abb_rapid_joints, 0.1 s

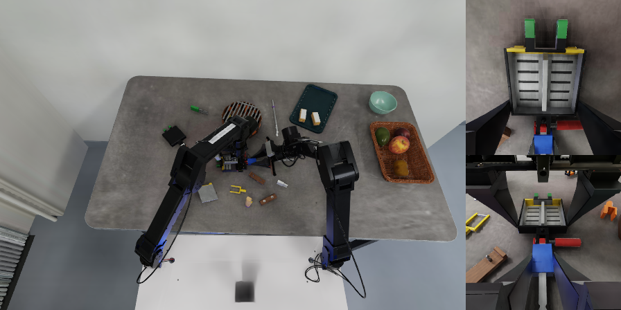R joints 13 127 77 -19 -62 -68, 388 -54 16, -8 86 -50, 100 9 -1, 24. L joints -37 141 124 -71 1 -132, 383 13 21, 0 -1 -100, 100 8 -1, 76. Camera -126 47 979, 49 -1 -87, 1 -100 2
T_ROB_R: MoveAbsJ [12.9,126.7,77.0,-19.1,-61.9,-68.4], vmax, fine, tool0;
T_ROB_R: g_MoveTo 23.8;
T_ROB_L: MoveAbsJ [-36.9,141.0,124.2,-71.4,1.0,-131.8], vmax, fine, tool0;
T_ROB_L: g_MoveTo 75.9;

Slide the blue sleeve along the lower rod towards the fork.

T_ROB_R: MoveAbsJ [12.3,126.5,76.6,-19.4,-62.0,-68.8], vmax, fine, tool0;
T_ROB_R: g_MoveTo 0.0;
T_ROB_L: g_MoveTo 35.2;
